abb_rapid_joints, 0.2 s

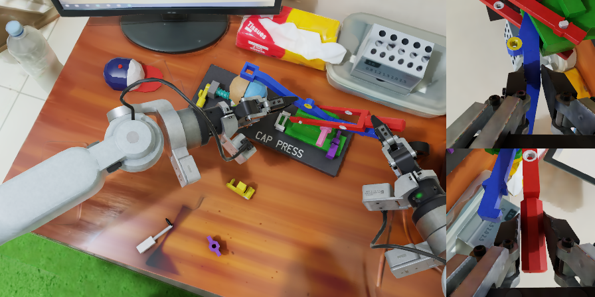R joints 33 23 -95 111 -33 -17 4, 568 -159 177, 78 50 -38, 4 56 83, 20. L joints 33 -52 17 -93 59 -14 4, 582 -11 136, 63 -75 -21, 3 29 -96, 16. Camera 240 4 842, 29 10 -95, 32 -95 0
T_ROB_R: MoveAbsJ [32.6,23.4,-95.4,110.9,-33.4,-16.5,3.9], vmax, fine, tool0;
T_ROB_R: g_MoveTo 19.8;
T_ROB_L: MoveAbsJ [33.1,-51.8,16.7,-92.8,58.8,-14.3,4.5], vmax, fine, tool0;
T_ROB_L: g_MoveTo 15.5;

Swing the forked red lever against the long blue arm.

T_ROB_R: MoveAbsJ [32.6,23.3,-95.4,110.8,-33.5,-16.5,3.9], vmax, fine, tool0;
T_ROB_R: g_MoveTo 39.3;
T_ROB_L: g_MoveTo 0.0;
